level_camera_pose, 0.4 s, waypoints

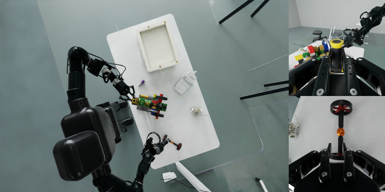R 183 1350 -307, 61 77 21, -42 53 -74, 30. L -71 1163 16, 68 6 -73, -73 0 -68, 21. Camera 1414, 0 100 4, 100 0 0
R546838173561577521458553426030 L482791254568506427427500432021

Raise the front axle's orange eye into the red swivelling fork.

R546838173561576521459553426030 L483792254568506427427500432000
